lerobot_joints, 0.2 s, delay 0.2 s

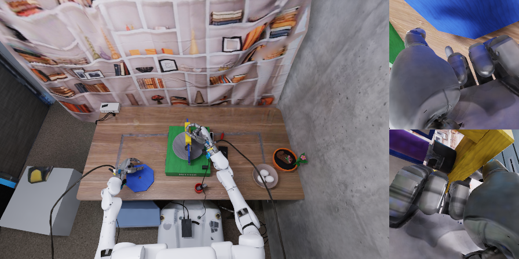R joints -41 -18 -25 -85 27 19 13, 607 13 330, 2 97 23, -100 0 7, 11, tips -45 -153 228, -45 -172 228, -19 -137 132, 1 -142 128, 18 -151 119. L joints 73 30 -12 -111 20 19 -29, 499 328 50, 10 -56 -82, 74 59 -31, 45, tips -83 137 223, -82 193 223, -42 139 132, -21 145 131, -2 149 119. Camera 58 -13 1304, 49 -2 -87, -1 -100 1
{"right_j1.pos": -41.4, "right_j2.pos": -18.1, "right_j3.pos": -24.7, "right_j4.pos": -85.2, "right_j5.pos": 27.3, "right_j6.pos": 18.6, "right_j7.pos": 12.9, "right_grip.pos": 11, "right_thumb_x.pos": -45.1, "right_thumb_y.pos": -153.4, "right_thumb_z.pos": 227.5, "right_index_x.pos": -44.5, "right_index_y.pos": -172.1, "right_index_z.pos": 228.2, "right_middle_x.pos": -18.9, "right_middle_y.pos": -137.4, "right_middle_z.pos": 131.7, "right_ring_x.pos": 0.7, "right_ring_y.pos": -142.0, "right_ring_z.pos": 128.1, "right_little_x.pos": 17.8, "right_little_y.pos": -150.8, "right_little_z.pos": 119.1, "left_j1.pos": 73.3, "left_j2.pos": 30.1, "left_j3.pos": -12.0, "left_j4.pos": -110.8, "left_j5.pos": 20.1, "left_j6.pos": 18.8, "left_j7.pos": -28.9, "left_grip.pos": 48, "left_thumb_x.pos": -82.7, "left_thumb_y.pos": 137.2, "left_thumb_z.pos": 222.5, "left_index_x.pos": -82.2, "left_index_y.pos": 192.6, "left_index_z.pos": 222.7, "left_middle_x.pos": -41.8, "left_middle_y.pos": 139.3, "left_middle_z.pos": 131.8, "left_ring_x.pos": -20.7, "left_ring_y.pos": 144.7, "left_ring_z.pos": 131.3, "left_little_x.pos": -1.6, "left_little_y.pos": 149.0, "left_little_z.pos": 119.1}

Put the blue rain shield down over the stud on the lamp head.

{"right_j1.pos": -41.0, "right_j2.pos": -16.9, "right_j3.pos": -25.2, "right_j4.pos": -80.5, "right_j5.pos": 27.2, "right_j6.pos": 22.0, "right_j7.pos": 14.7, "right_grip.pos": 0, "right_thumb_x.pos": -45.4, "right_thumb_y.pos": -152.8, "right_thumb_z.pos": 227.8, "right_index_x.pos": -44.3, "right_index_y.pos": -171.5, "right_index_z.pos": 227.9, "right_middle_x.pos": -19.0, "right_middle_y.pos": -137.5, "right_middle_z.pos": 131.5, "right_ring_x.pos": 0.7, "right_ring_y.pos": -142.0, "right_ring_z.pos": 128.1, "right_little_x.pos": 17.8, "right_little_y.pos": -150.9, "right_little_z.pos": 119.1, "left_j1.pos": 73.3, "left_j2.pos": 30.1, "left_j3.pos": -12.0, "left_j4.pos": -110.8, "left_j5.pos": 20.0, "left_j6.pos": 18.8, "left_j7.pos": -28.9, "left_grip.pos": 51, "left_thumb_x.pos": -82.3, "left_thumb_y.pos": 138.0, "left_thumb_z.pos": 222.5, "left_index_x.pos": -82.1, "left_index_y.pos": 192.4, "left_index_z.pos": 222.7, "left_middle_x.pos": -41.8, "left_middle_y.pos": 139.3, "left_middle_z.pos": 131.8, "left_ring_x.pos": -20.7, "left_ring_y.pos": 144.7, "left_ring_z.pos": 131.3, "left_little_x.pos": -1.6, "left_little_y.pos": 149.0, "left_little_z.pos": 119.1}
